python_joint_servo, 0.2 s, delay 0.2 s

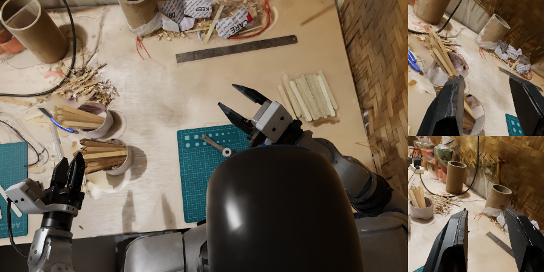R joints -20 -36 26 -53 30 36 -4, 257 16 239, 66 75 -3, 73 -63 25, 34. L joints 26 20 66 -28 -68 53 -30, 183 322 154, 98 -7 -20, 6 -82 57, 42. Camera 38 64 759, 28 0 -96, -5 -100 -2
right.servo_j([-0.356, -0.621, 0.448, -0.929, 0.521, 0.636, -0.074])
right.gripper.move(0.034)
left.servo_j([0.450, 0.357, 1.146, -0.482, -1.184, 0.931, -0.517])
left.gripper.move(0.042)

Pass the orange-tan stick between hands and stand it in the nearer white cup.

right.gripper.move(0.035)
left.servo_j([0.508, 0.393, 1.284, -0.516, -1.352, 1.022, -0.471])
left.gripper.move(0.045)
